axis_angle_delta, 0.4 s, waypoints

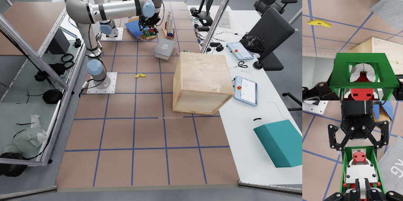R 458 -40 350, -14 33 -93, 94 33 -3, 11. L 440 9 254, 30 -82 -49, 94 35 -2, 80. Camera 421 -1124 993, 3 49 -87, 100 -3 2

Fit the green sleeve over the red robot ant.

right position: -0.2 0.4 -0.5; gripper: 0.0
left position: 0.0 0.0 0.0; gripper: 3.9
